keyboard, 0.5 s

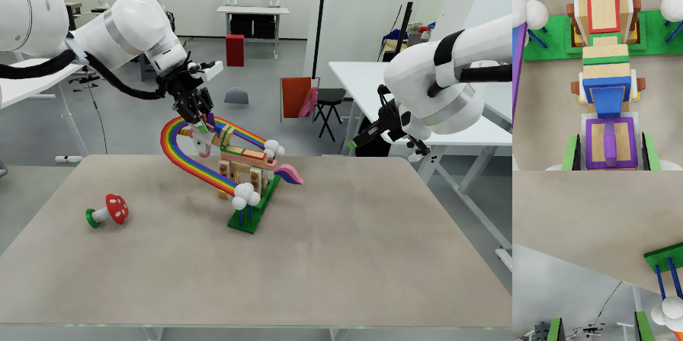R 292 404 662, -40 82 41, -71 0 -70, 54. L -128 367 668, 46 87 -17, -34 0 -94, 42. Camera 584, 1 61 79, 100 -2 0

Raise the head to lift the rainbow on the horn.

L> d22 r15 s8 i8 j22 x41
